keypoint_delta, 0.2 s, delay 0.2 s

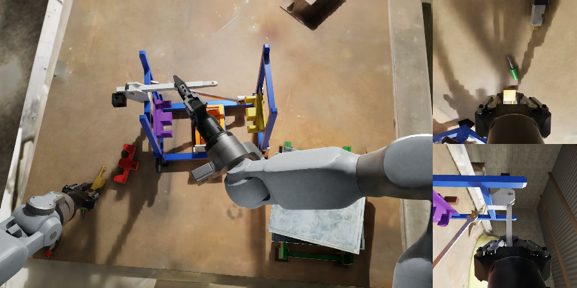R -92 844 442, -54 3 84, -3 -100 1, 12. L -340 1136 258, 15 87 47, -93 -4 37, 30. Camera 1149, 0 95 32, 100 0 0

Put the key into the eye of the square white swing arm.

R501501499499490500500514500 L505456512545502483490496505
